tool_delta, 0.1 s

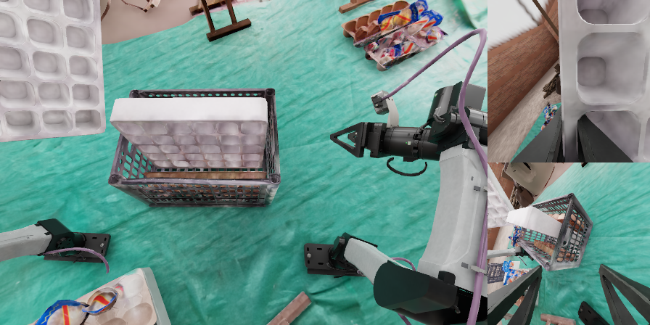R 219 472 257, -68 60 43, 73 60 33, 79. L -564 236 296, -60 10 79, 67 60 44, 13. Camera 788, -2 92 38, 100 2 0

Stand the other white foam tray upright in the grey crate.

R500500500500500500501 L556482463494518509487
